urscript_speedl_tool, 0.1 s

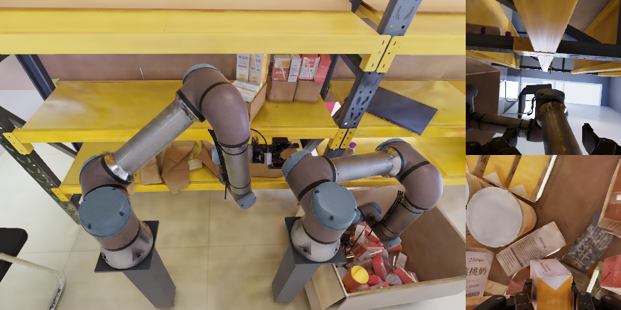R 629 1320 574, 14 99 -4, -50 11 86, 43. L 257 671 643, 100 1 3, 1 -100 8, 77. Camera 660, 1 73 69, 100 -2 0

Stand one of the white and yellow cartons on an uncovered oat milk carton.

speedl(in_tool([0.031, 0.005, -0.232, -0.37, 0.18, -0.14]), a=5) # right
rq_move(197) # right
speedl(in_tool([0.000, 0.000, 0.000, 0.00, 0.00, 0.00]), a=5) # left
rq_move(33) # left
